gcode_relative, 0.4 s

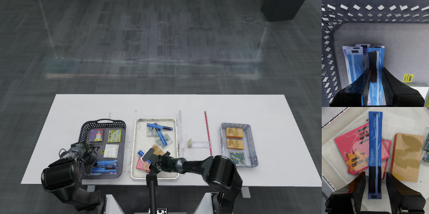R 181 16 34, 24 24 -94, 77 -64 3, 37. L 197 354 33, -1 3 -100, 100 4 0, 19. Camera -84 -18 1031, 54 0 -84, -1 -100 -1

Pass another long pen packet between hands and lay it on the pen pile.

T1 G91 G1 X-1.1 Y0.9 Z1.8 A-0.3 B0.0 C0.1 S8.8
T2 G91 G1 X0.5 Y0.0 Z2.3 A0.1 B-0.1 C0.0 S29.8
